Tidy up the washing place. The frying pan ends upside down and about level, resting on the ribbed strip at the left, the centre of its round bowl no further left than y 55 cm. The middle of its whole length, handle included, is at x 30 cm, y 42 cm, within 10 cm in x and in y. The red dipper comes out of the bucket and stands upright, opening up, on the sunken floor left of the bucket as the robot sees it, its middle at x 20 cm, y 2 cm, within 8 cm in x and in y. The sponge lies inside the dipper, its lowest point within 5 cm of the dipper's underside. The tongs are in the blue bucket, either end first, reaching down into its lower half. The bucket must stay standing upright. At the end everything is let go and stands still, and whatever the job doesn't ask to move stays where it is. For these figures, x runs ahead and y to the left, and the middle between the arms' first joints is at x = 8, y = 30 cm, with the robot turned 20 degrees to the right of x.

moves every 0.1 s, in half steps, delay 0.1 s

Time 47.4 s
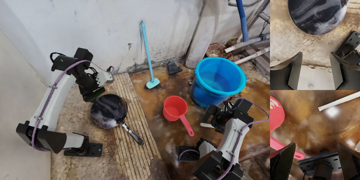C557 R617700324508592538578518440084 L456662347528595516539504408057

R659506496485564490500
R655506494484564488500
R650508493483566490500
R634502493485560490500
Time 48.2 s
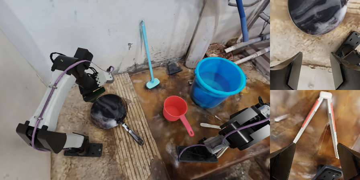C557 R657707322525596510533501406084 L456662347528595516539504408057

R534494496496518501500
R516492496498512502500
R507490495498508502500
R501490496
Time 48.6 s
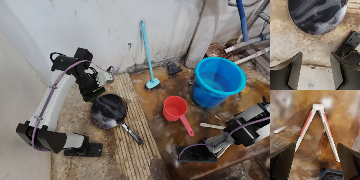C557 R661708322526596507528500404084 L456662347528595516539504408057

R501490496
R502490498
R502490498
R502490498
R500490498
R500490498
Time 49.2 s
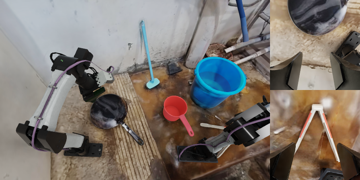C557 R661707322527596507527499404084 L456662347528595516539504408057

R498492496
R495494495
R493496495
R493496495
R493496495
R493496495
R493496495
R493496495
R493496495
R493496493
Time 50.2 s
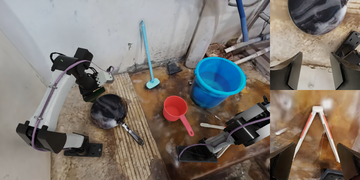C557 R662706323528596507526500404084 L456662347528595516539504408057

R491498493
R489502493
R489502493
R489502495
R489502495
R489502495
R484520498498500516500
R478538501498500529500
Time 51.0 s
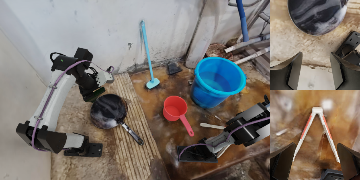C557 R662706323527596507526500403084 L456662347528595516539504408057

R490568503498502533500
R503584508498502533500
R497586506501502526500
R493580507504500518500
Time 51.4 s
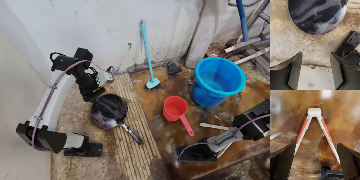C557 R662720321509600500524498403084 L456662347528595516539504408057

R489562507507500509500
R487556508507498505500
R481544507505498505500
R480534505505498507500
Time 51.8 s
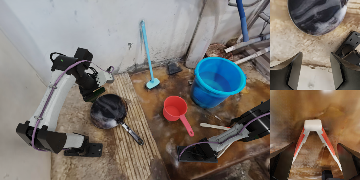C557 R662727321507600499523498403084 L456662347528595516539504408057

R483522506505498505500
R483518506505498505500
R480516505505498505460
R480514505505498505460
